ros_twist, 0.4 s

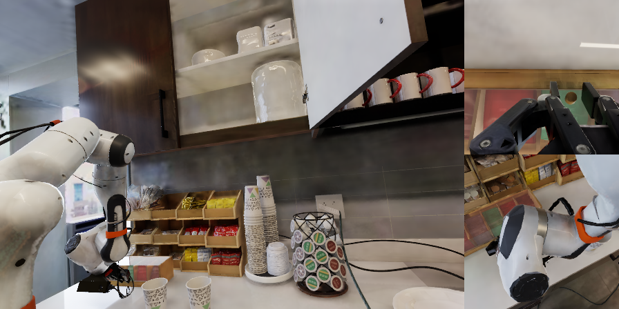R 400 516 37, 62 35 -70, -49 87 0, 30. Camera 12 -614 469, 71 69 8, 70 -71 -10

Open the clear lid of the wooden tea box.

twist: {linear: {x: 0.001, y: 0.001, z: 0.000}, angular: {x: 0.00, y: -0.01, z: 0.01}}
gripper: {position: 0.000}
